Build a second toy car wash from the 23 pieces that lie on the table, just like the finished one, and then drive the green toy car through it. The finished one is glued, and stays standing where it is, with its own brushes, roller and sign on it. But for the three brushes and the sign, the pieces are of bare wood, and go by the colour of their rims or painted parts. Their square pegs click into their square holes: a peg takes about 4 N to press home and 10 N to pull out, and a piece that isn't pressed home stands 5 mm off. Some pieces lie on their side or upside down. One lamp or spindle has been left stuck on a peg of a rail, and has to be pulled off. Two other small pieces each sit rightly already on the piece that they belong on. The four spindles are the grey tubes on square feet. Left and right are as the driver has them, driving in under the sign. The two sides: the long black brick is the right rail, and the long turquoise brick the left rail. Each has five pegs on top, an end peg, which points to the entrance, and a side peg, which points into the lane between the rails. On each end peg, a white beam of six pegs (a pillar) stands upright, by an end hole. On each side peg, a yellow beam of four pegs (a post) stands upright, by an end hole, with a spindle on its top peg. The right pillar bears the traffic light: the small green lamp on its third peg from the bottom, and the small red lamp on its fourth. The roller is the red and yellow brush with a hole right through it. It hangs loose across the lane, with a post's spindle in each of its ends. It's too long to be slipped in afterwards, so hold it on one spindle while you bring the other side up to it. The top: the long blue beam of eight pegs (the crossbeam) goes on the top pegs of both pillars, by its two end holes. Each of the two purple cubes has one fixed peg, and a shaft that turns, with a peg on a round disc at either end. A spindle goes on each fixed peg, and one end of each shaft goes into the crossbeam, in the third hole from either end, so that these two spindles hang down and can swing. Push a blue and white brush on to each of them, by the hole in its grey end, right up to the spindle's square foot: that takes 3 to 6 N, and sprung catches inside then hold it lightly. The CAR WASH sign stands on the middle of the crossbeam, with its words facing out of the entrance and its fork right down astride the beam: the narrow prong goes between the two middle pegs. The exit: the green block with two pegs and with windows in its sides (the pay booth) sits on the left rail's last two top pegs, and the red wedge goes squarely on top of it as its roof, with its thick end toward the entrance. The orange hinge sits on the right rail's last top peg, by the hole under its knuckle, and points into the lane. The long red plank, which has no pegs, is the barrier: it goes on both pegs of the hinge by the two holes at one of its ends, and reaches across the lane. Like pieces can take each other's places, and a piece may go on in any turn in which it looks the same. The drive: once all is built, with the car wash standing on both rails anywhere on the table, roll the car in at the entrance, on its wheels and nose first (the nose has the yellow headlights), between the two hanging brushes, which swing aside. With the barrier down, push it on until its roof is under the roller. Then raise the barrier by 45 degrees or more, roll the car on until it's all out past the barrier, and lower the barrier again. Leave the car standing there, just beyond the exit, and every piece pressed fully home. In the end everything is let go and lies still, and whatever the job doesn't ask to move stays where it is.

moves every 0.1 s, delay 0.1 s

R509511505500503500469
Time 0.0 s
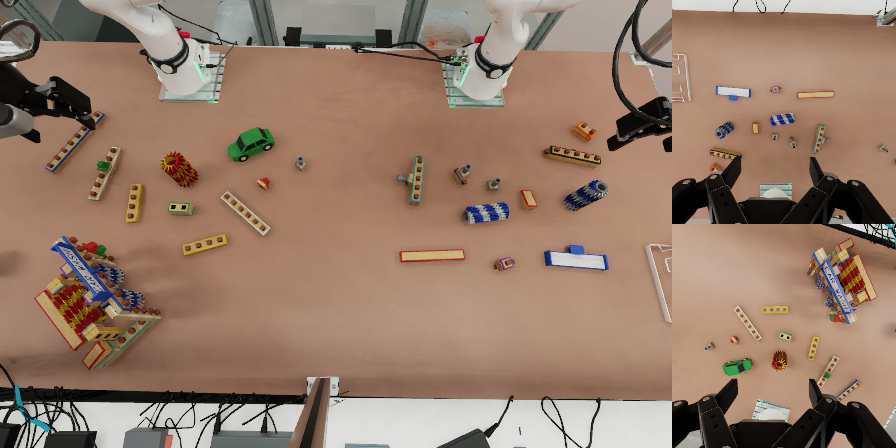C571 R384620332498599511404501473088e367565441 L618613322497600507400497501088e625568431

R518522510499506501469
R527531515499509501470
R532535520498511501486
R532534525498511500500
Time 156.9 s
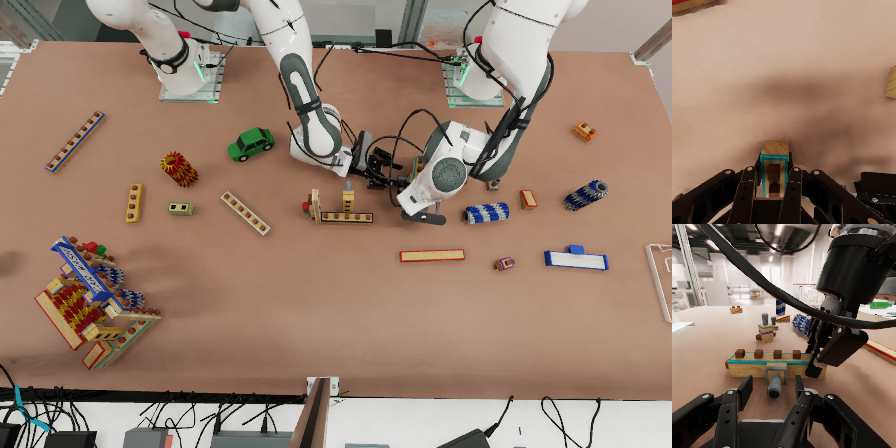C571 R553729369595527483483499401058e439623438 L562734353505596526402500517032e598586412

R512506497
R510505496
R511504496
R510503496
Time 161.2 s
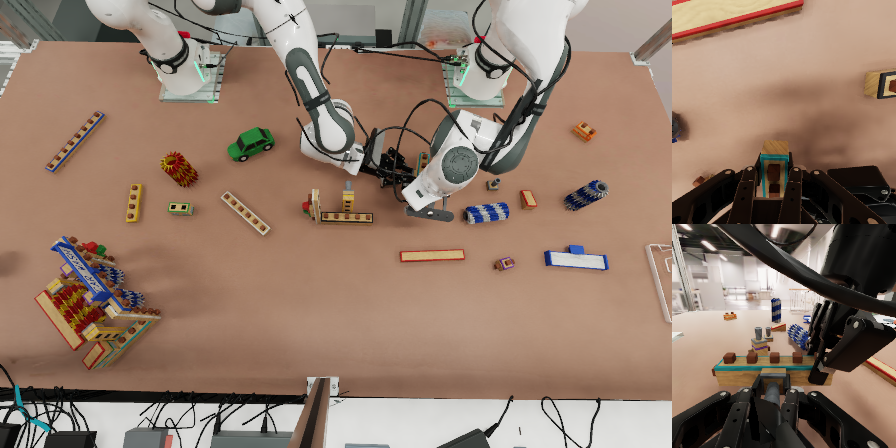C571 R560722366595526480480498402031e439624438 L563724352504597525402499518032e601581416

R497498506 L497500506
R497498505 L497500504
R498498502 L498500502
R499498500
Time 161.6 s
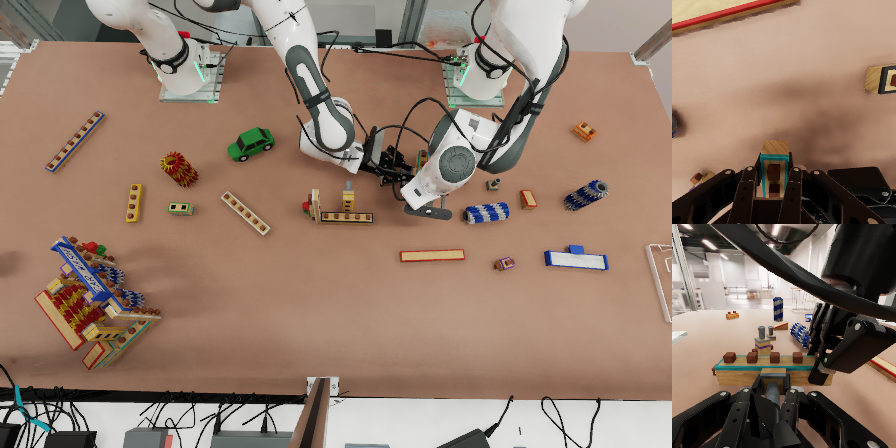C571 R559722367594527482481499402031e439623438 L562724354505596526402500517032e601581416

hold
R500498498 L500499497
R500499498 L500500497
L501500498
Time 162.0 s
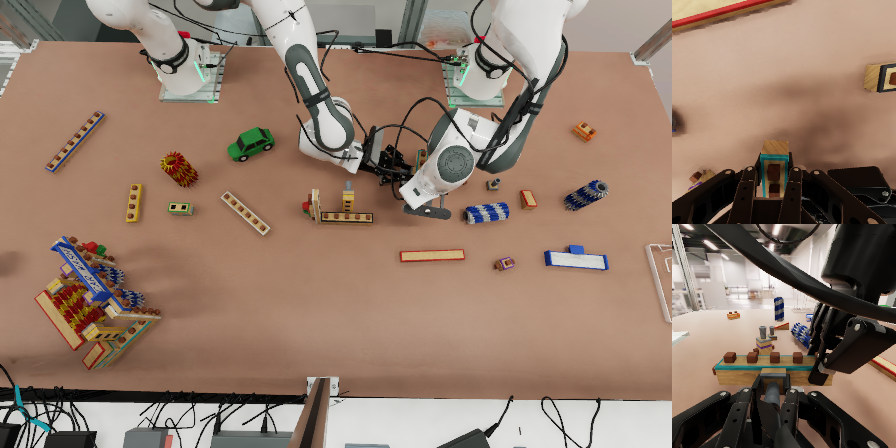C571 R559722367595527482482499402031e439622439 L562724354505596526402500518032e600581416

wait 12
R498502499 L505502498
R495505498500501502490 L510502497500501499490
R492507498 L514503496
R490509497500501503490 L519503496500502498490
R490509497500501503490 L519503496
R488511497500502504490 L523504495500502497490
R486512496500502504490 L526504495500503497490
R484513496500502504490 L528504494500503497490
R482515495500502505490 L531504494500503496490
R481516495501502505490 L533505494500504496490
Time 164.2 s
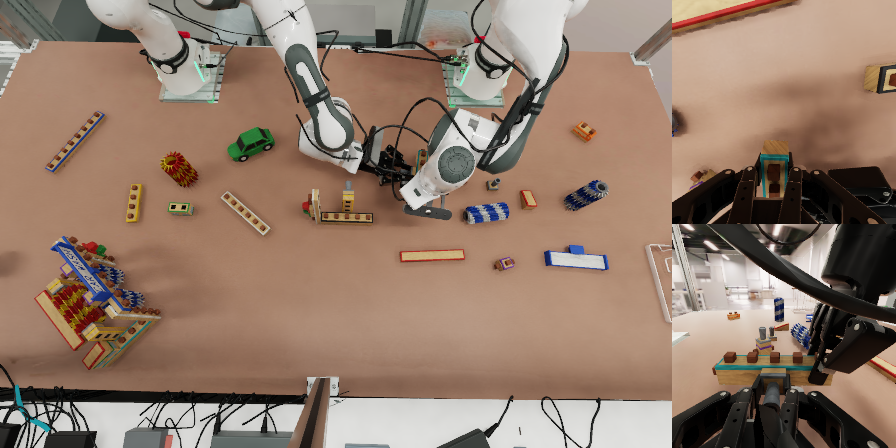C571 R558722367595527482482499402031e439622439 L564724353506596526402501517032e601581416

R480516496501502505490 L531504495500504496490
R486512500501501504490 L518502497499505498490
R491508503501501503490 L509500499499504499490
R495506505 L504499500498504499490
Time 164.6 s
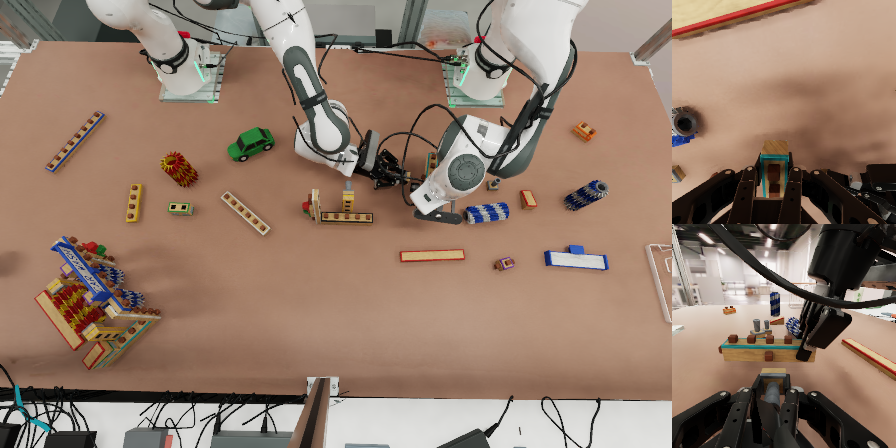C571 R554725365593530480480498402031e439622439 L570725352508596528402503518032e602581415

R495505505 L504498500498504499490
R496505505 L504498500498504499490
R496505505 L503498500498504499490
R496504506 L502498500499503500490
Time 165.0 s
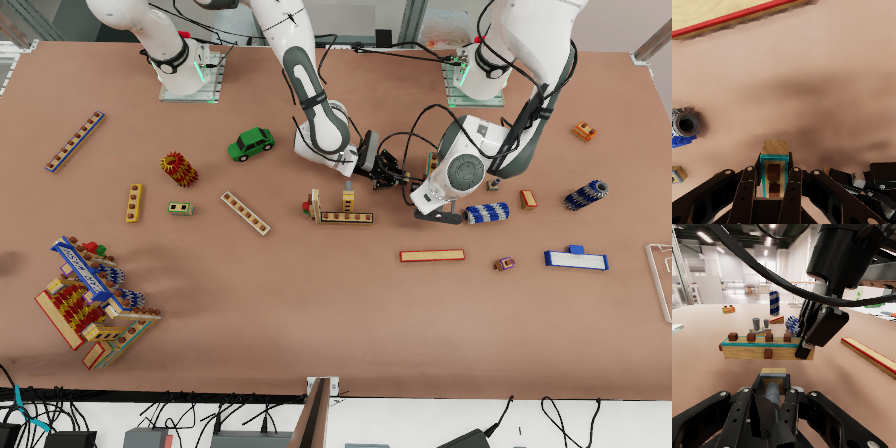C571 R554725364593531480479498402031e439622439 L571725351509596527402504519032e602581415

R497503506 L501498501
R498501504 L500498501
R499499502 L500498501
R500497500 L500498500
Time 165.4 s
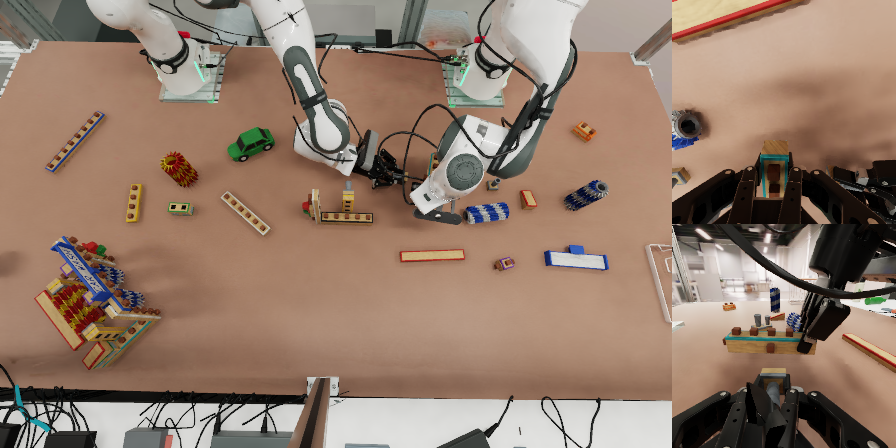C571 R553726366593532480479499402031e439622439 L572725352510596527402504521032e602581415

R500498500 L499498500
hold
hold
hold
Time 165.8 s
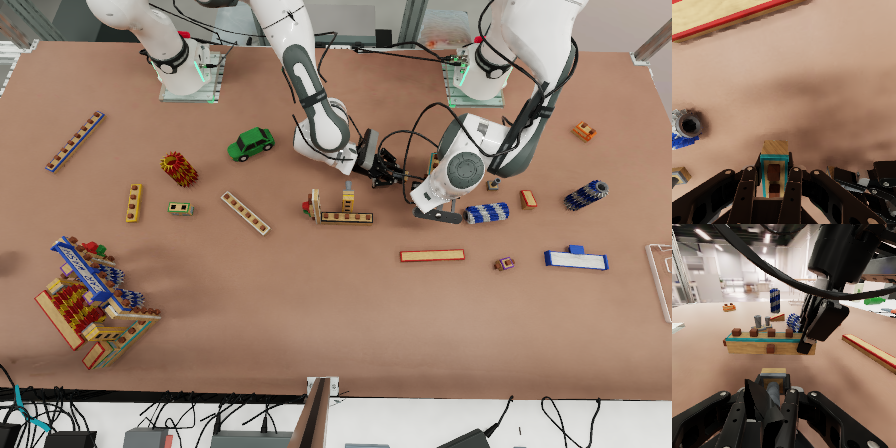C571 R553726366593532480479499402031e439621439 L571725352510596527402504521032e602581415

hold
hold
hold
R492484513504500502490
R484468527509500504490
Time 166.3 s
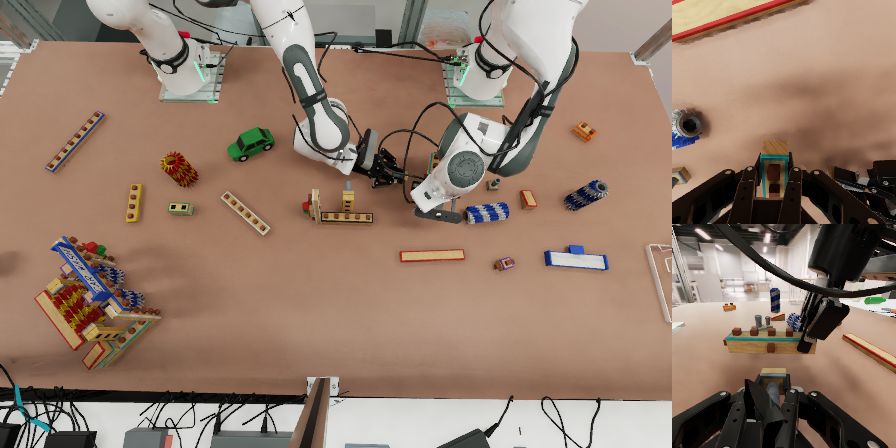C571 R553726367593532480480499402031e438618440 L571725352510596526402504521032e602581416

R476451538513502507490
R470439546515503508490
R466434550515503508490
R463436552516503508490
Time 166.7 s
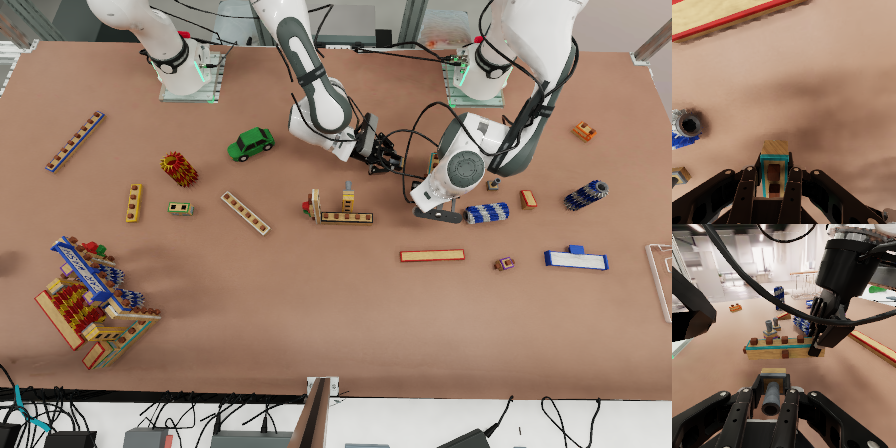C571 R548712377589542484478509403031e431604443 L571725352509596526402504521032e602581416

R452445544516504508490
R443454535516505508490
R440469519515505506490
R440482507513504505490
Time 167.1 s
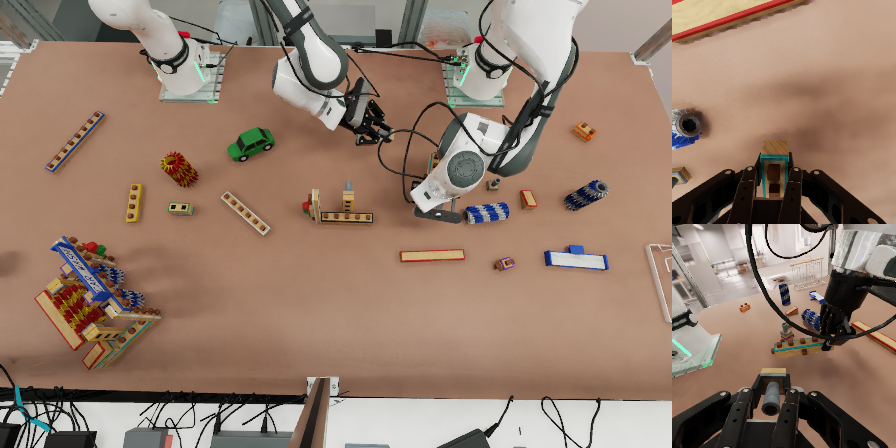C571 R534697388584552487473520406031e419586448 L571725352509596526402504521032e602581416

R443491499512504505490
R460497496509503503490
R463498493509504503490
R463497492510504503490
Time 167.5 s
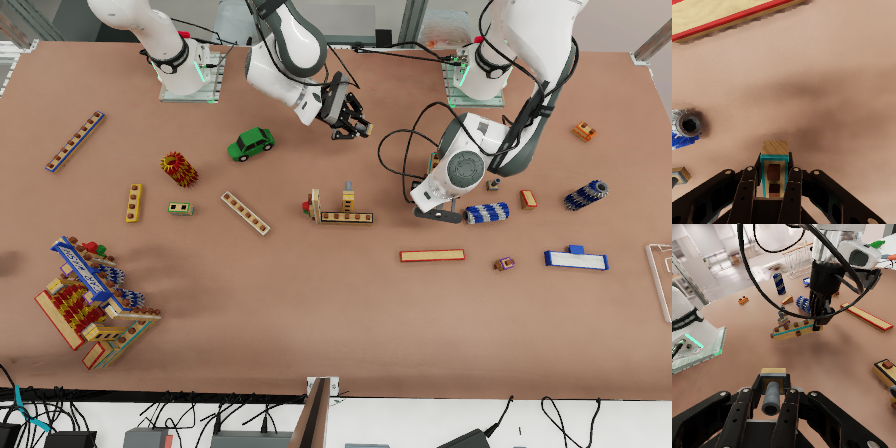C571 R519696388581558490470526408031e409577448 L571725352509596526402504521032e602581416

R458497491511504504490
R468495492508504502490
R466493492508505502490
R463493493509505502490
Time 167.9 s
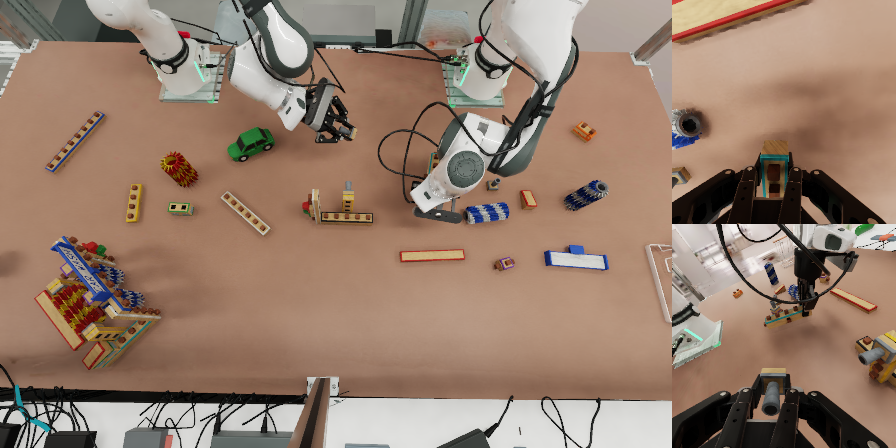C571 R508696385577563492466531411031e403574447 L571725352509596526402504521032e602581416

R457494493510505504490
R466493493508504502490
R464492492508505502490
R462492492508505502490
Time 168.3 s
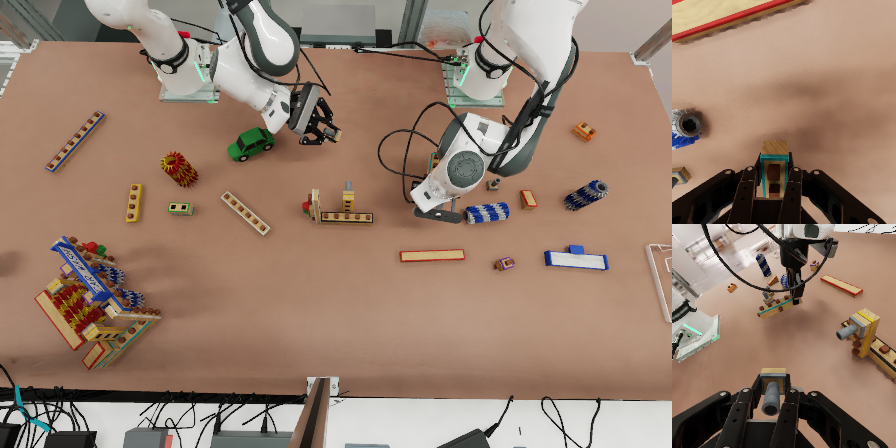C571 R497697384574567495462535414031e397571446 L571725352510596526402504521032e602581416

R456494491509506503490
R466493492508505502490
R465492493508505502490
R463492494509505502490
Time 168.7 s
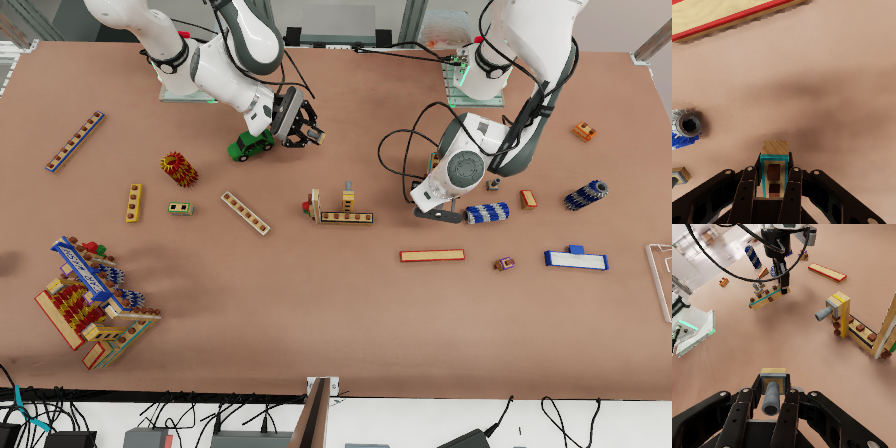C571 R485697382570572497457538418031e390568447 L571725352509596526402504521032e602581416

R458493494509506503490
R467492494508505501490
R466491495508506501490
R463491495509506502490
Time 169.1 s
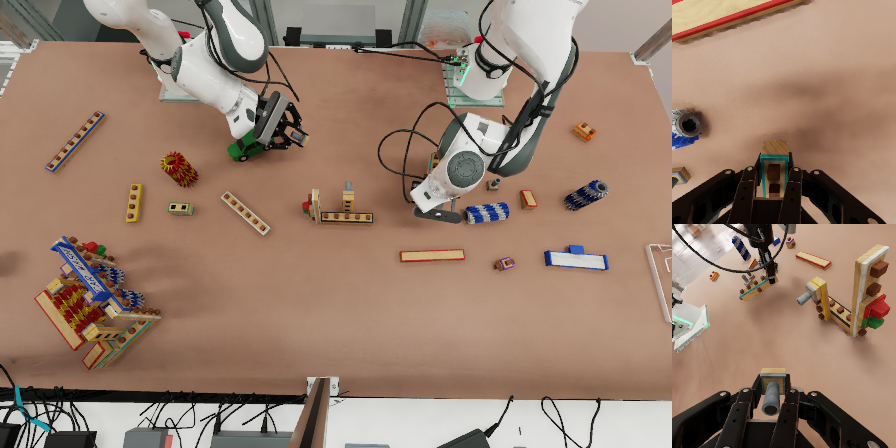C571 R473697381565576499452540422031e384566447 L571725352510596526402504521032e602581416

R458492495510506503490
R468491496508506501490
R466490496508506501490
R463491497508506502490
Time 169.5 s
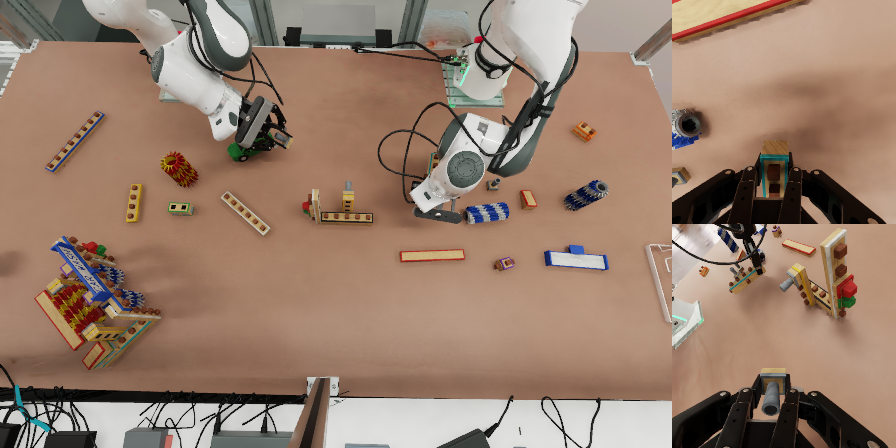C571 R462697380561579501447541426031e377565448 L571725352510596526402504521032e602581416

R457492497509507503490
R467491497507506501490
R466490497508507501490
R463490498508507502490
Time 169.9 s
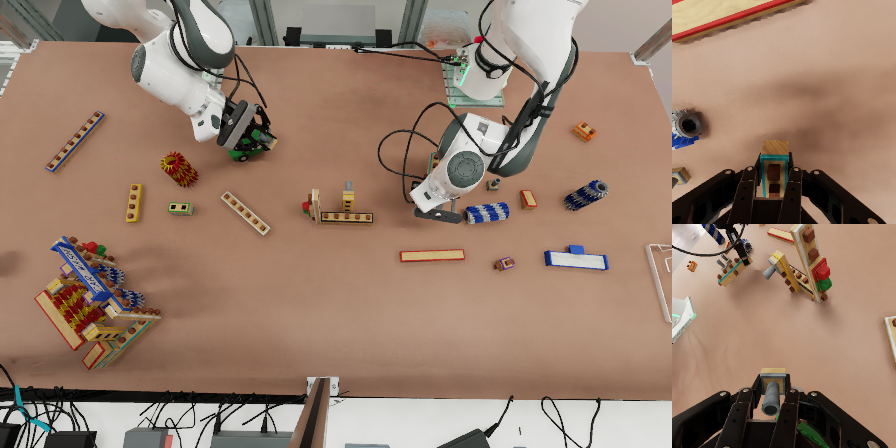C571 R450697379556583503442542430031e370564449 L571725352509596526402504521032e602581416

R457491497509508503490
R467491497507507501490
R465490498507507501490
R462491499507507502490
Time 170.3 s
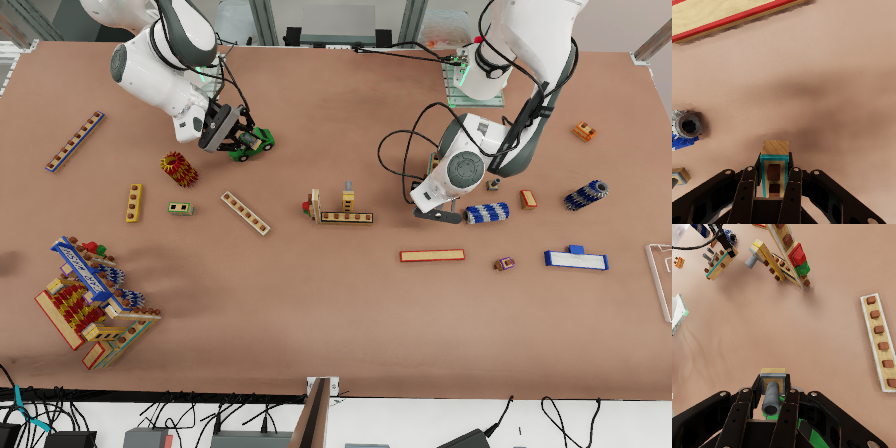C571 R439697379552585505437542435031e363563452 L571725352509596526402504521032e602581415

R456491498508508504490
R467491498507507502490
R465490498507508502490
R462491499507508503490
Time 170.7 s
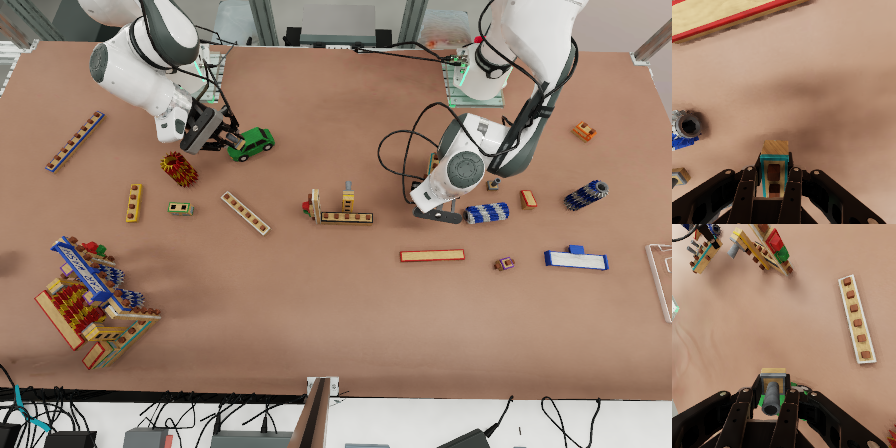C571 R427697379547588508432542440031e358563455 L571725352509596526402504521032e602581415

R456492499507509504490
R466492499506507502490
R464491499506508503490e490500518
R461491500506508504490
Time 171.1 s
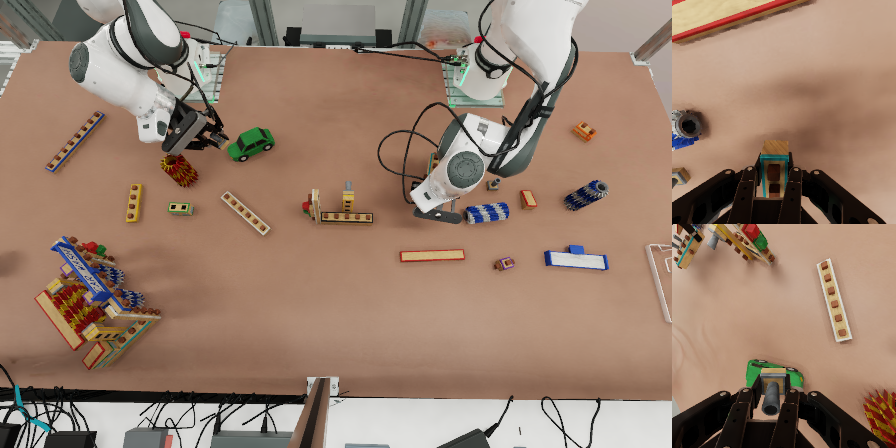C571 R416697380543590510428541445031e354563458 L571725352509596526402504521032e602581415

R455492500507509505490
R466492500505508504490
R465492501505508504490
R463492502505508505490
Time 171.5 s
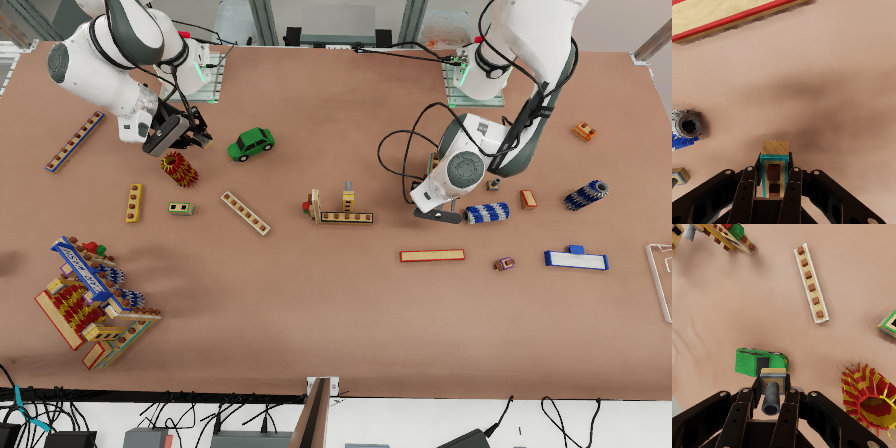C571 R404697380538592512423539450031e353563462 L571725352509596526402504521032e602581415

R456492503506509506490
R466492501505508504490
R464491502504509504490
R461492502505509505490
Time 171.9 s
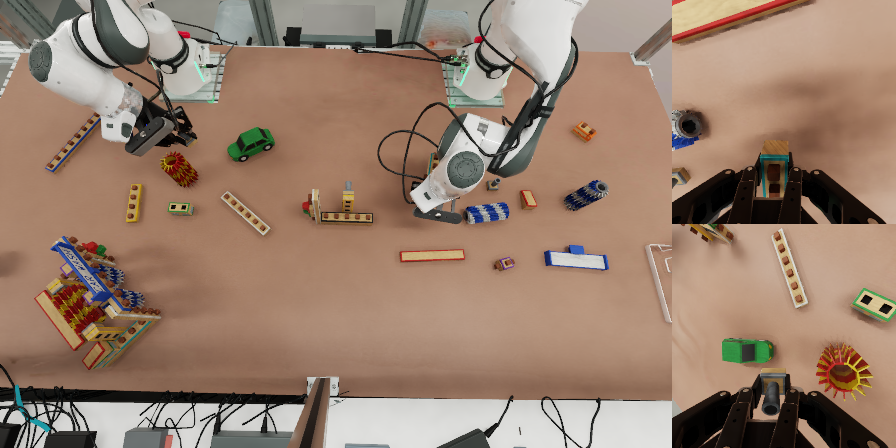C571 R393697381533593515418536455031e351563465 L571725352509596526402504521032e602581415

R455492504505510506490
R465492503504509504490
R463492503504509505490
R460492504504509506490
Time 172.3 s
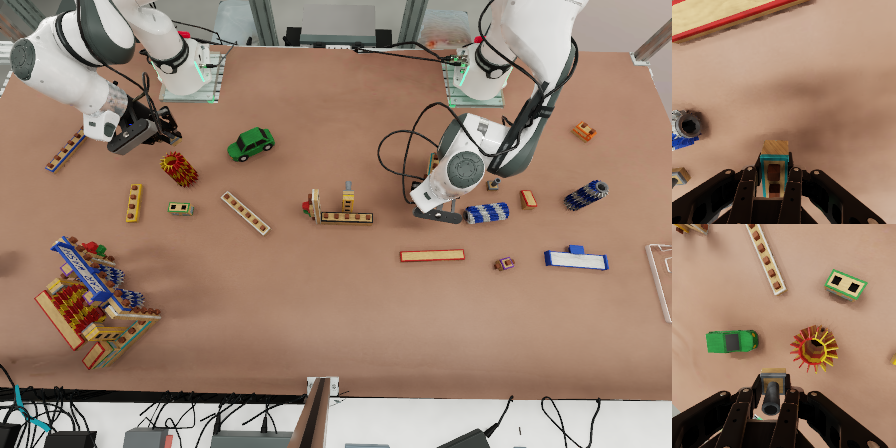C571 R382697382528595516414532460031e351563467 L571725352509596526402504521032e602581415

R454493505505509507490
R464492503504508504490
R462493501504509504490
R458494500504509506490
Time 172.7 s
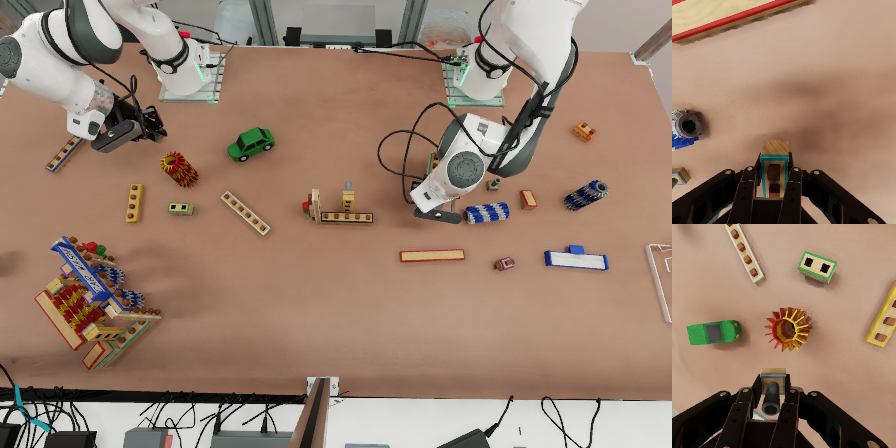C571 R371698385522596518410527465031e351564469 L571725352509596526402504521032e602581415

R451495499504510507490
R462494497504509505490
R463500490504509506490
R462506482505509507490
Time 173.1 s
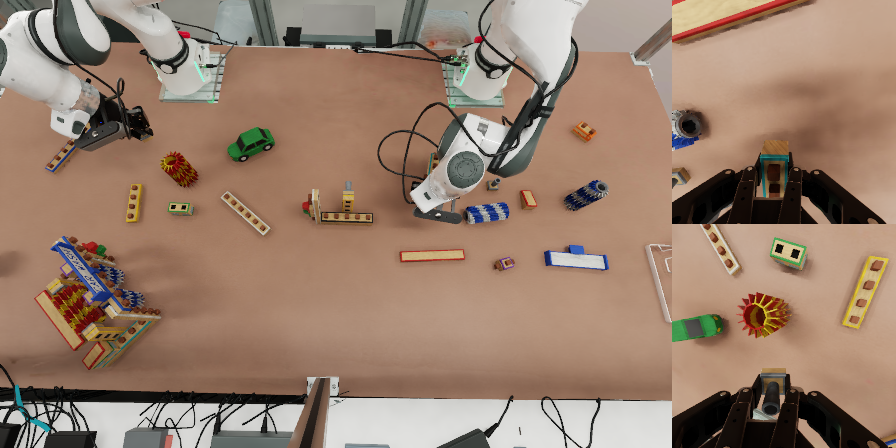C571 R360698385518597519407523470031e351564469 L571725352509596526402504521032e602581415

R457514476506510509490
R457523468506510510490
R459530461506510512490
R463534457506510512490
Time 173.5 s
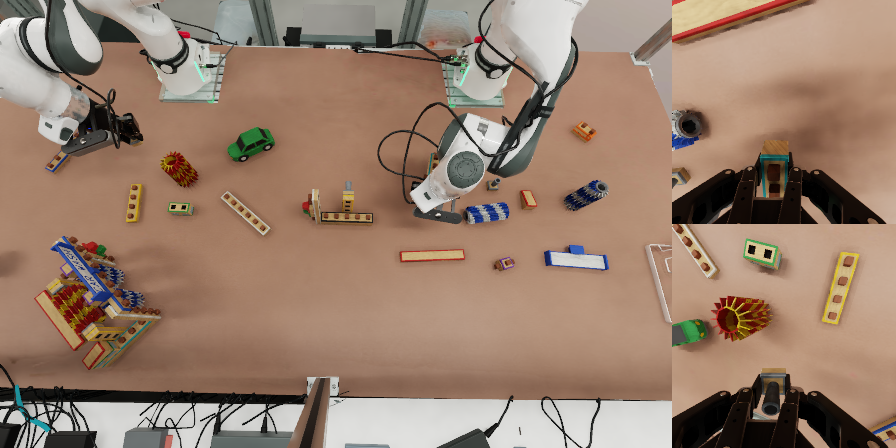C571 R352701381513597520404518477031e353563461 L571725352509596526402504521032e602581415

R472527464506509510490
R476528462505509509490
R479528460504510508490
R481528459503510508490
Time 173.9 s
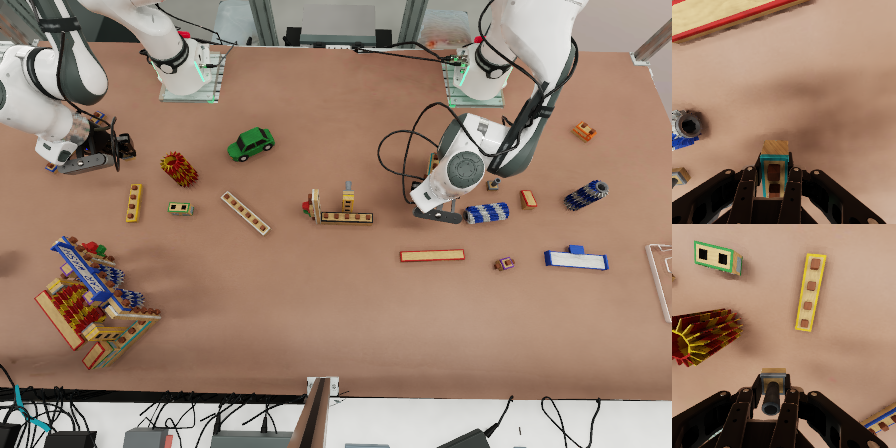C571 R344709373505597523402509482031e358565445 L571725352509596526402504521032e602581415

R485524464503508507490
R487523467503508507490
R490521470503508506490
R491519472502508505490
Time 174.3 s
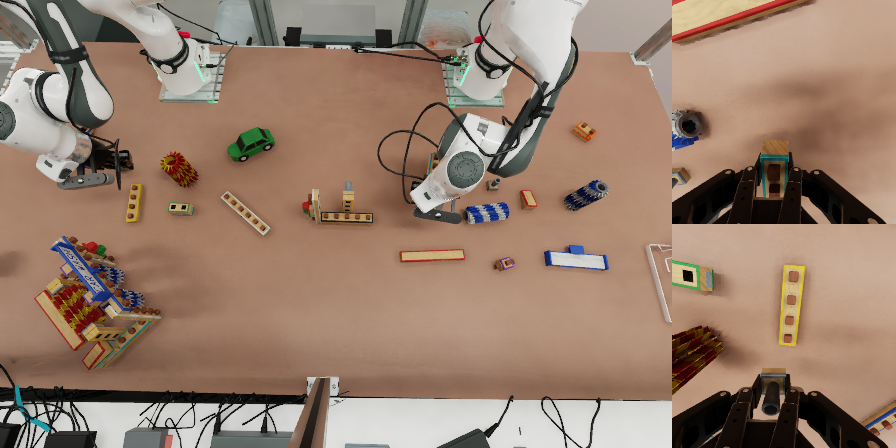C571 R340715367500597525401504486031e362568434 L571725352509596526402504521032e602581415

R492517474501507504490
R493514477501506503490
R495513481500506503490
R496513484500506502490
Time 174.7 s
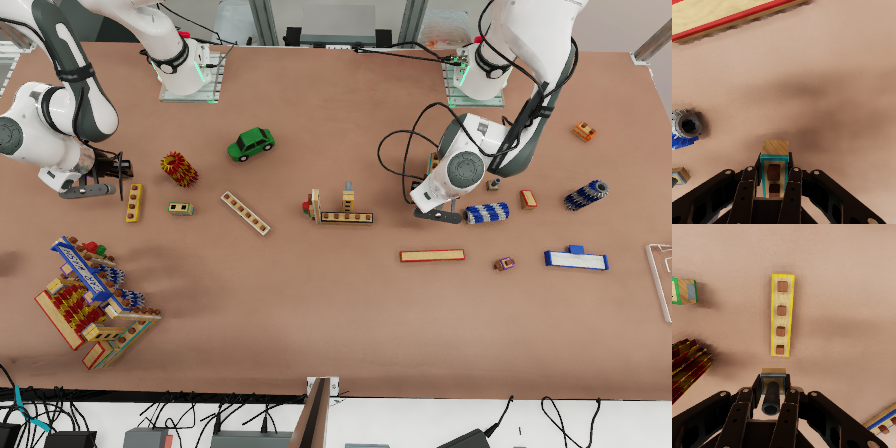C571 R339719363497596526401501488031e364570428 L571725352509596526402504521032e602581415

R498514486500505501490
R498514488500505501490
R498515487500505501490
R497512487500504501490
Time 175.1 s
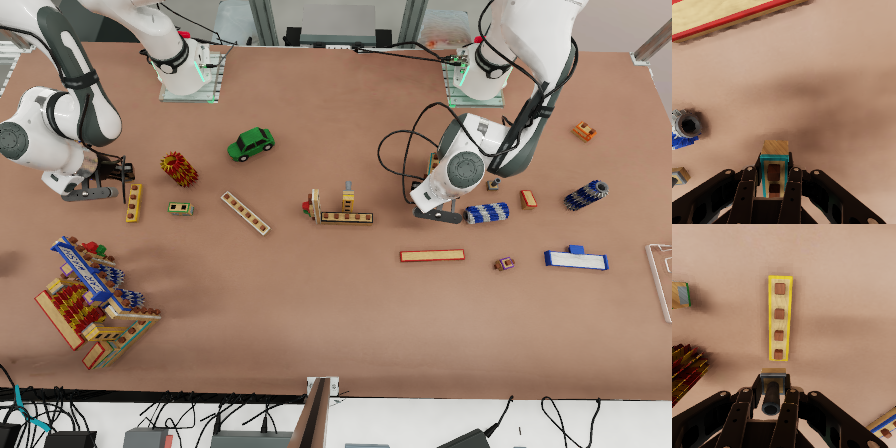C571 R339721363497596526401500489031e365572425 L571725352509596526402504521032e602581415

R497510487500504501490
R497507487500504501490
R497505487500504500490
R497505488499505500490
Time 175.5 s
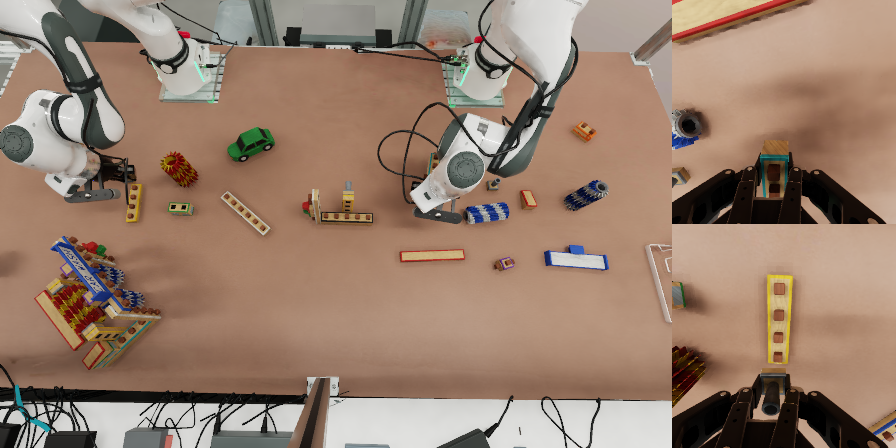C571 R339723363496596527401500488031e366573424 L571725352509596526402504521032e602581415

R497505488500504500490
R497505490500503501490
R496504493
R497502497
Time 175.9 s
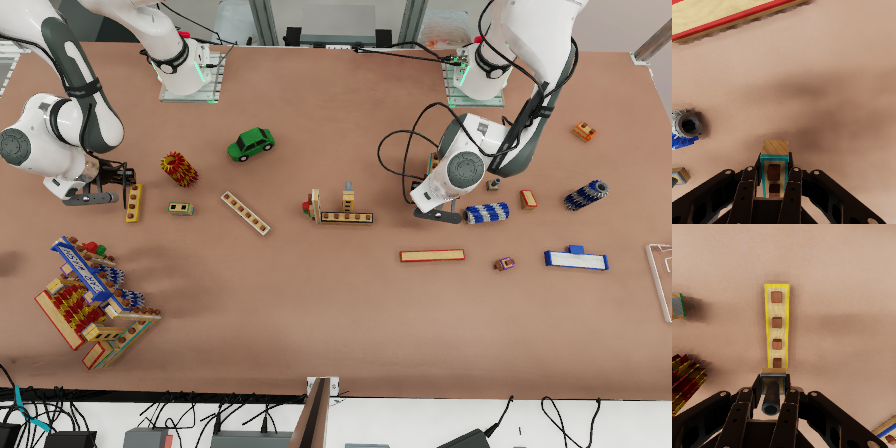C571 R339724360497597526400499491031e366574422 L571725352509596526402504521032e602581415

hold
R500498501
R501497502
R501497502
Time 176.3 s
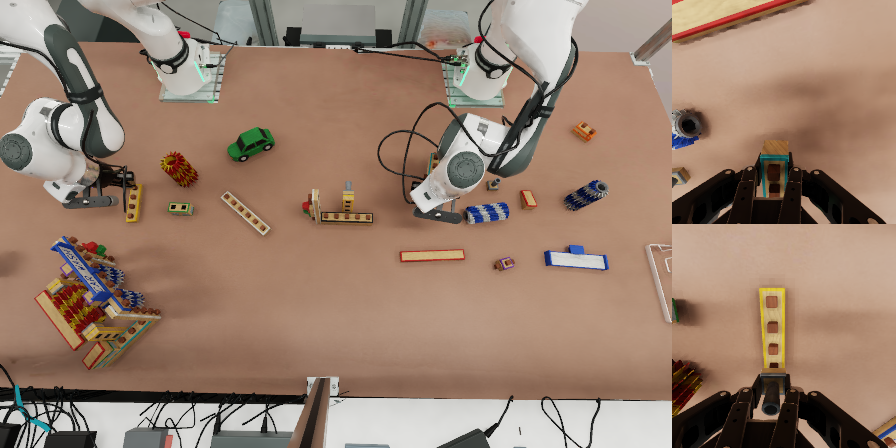C571 R338724359497596526400499492031e367575420 L571725352509596526402504521032e602581415

R502497502
R502497502
R503497502
R503497502
R502497502
R501497502
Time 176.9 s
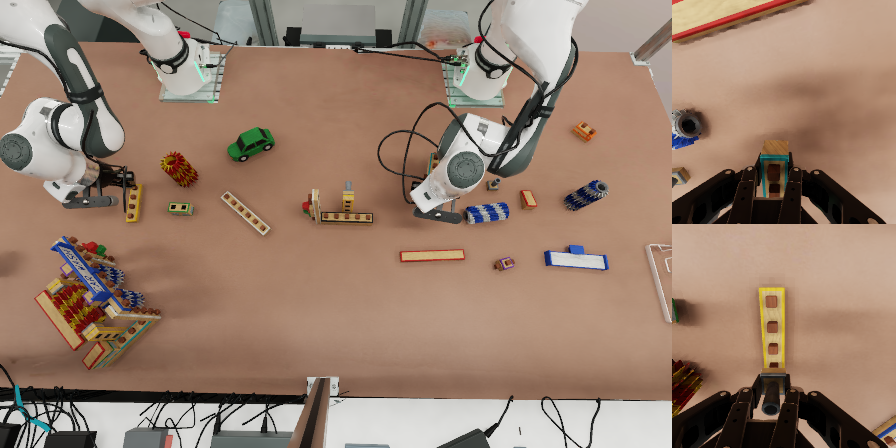C571 R338724360497596527400499492031e367574420 L571725352509596526402504521032e602581415

R501497502
R501498502
R501499502
R500500502
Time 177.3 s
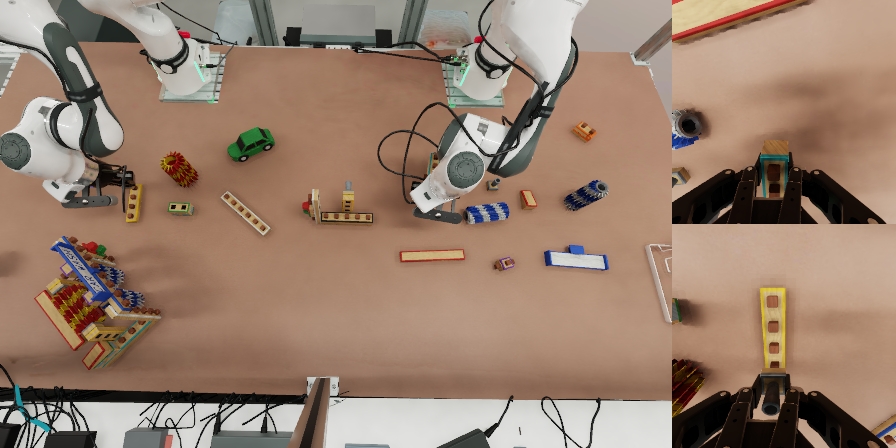C571 R338723359497596526400499492031e367574421 L571725352509596526402504521032e602581415

R500501503
R500501502
hold
hold
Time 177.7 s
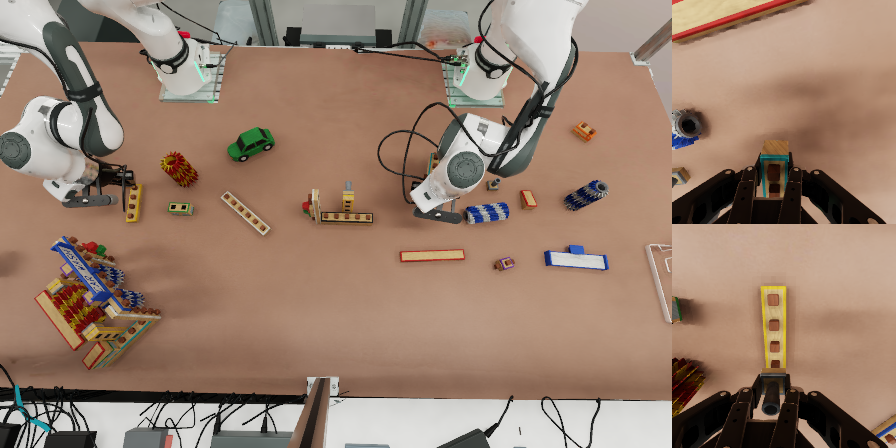C571 R338724360497596527400499492031e367574421 L571725352509596526402504521032e602581415

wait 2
R499502497
R500504495
R500506494
R500508492
R500508492
R500508492
R500508493
R499509493
R499509494
R497508495
